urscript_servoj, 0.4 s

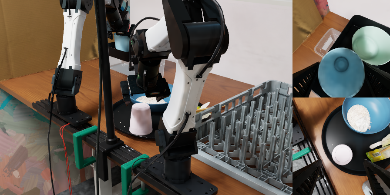R joints 67 69 39 -29 2 3, 128 15 119, 25 46 -85, 88 -48 0, 93. L joints 29 113 93 -31 -1 -2, 458 511 176, 54 32 -77, 51 -86 0, 93. Camera -522 -701 546, 63 67 -40, 73 -68 -1
servoj([1.1648, 1.1984, 0.6784, -0.5065, 0.0408, 0.0575]) # right
rq_move(2) # right
servoj([0.4994, 1.9779, 1.6162, -0.5429, -0.0112, -0.0431]) # left
rq_move(3) # left

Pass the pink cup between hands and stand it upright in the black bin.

servoj([1.1618, 1.4217, 0.6079, -0.2512, 0.0406, 0.0517]) # right
rq_move(0) # right
servoj([0.4990, 1.9728, 1.6228, -0.5529, -0.0110, -0.0462]) # left
rq_move(0) # left
